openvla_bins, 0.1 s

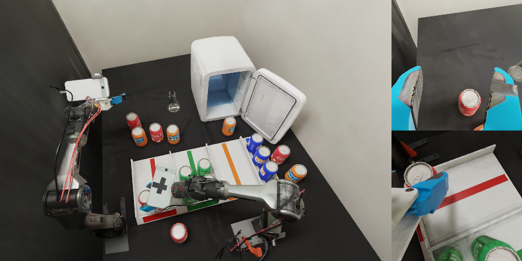R -207 284 831, -73 25 64, 20 -81 55, 79. L -381 -157 907, -10 -37 93, 100 -6 8, 74. Camera 971, 2 -56 -83

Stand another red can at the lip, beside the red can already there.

135 117 123 127 129 130 227 128 128 128 128 128 128 207
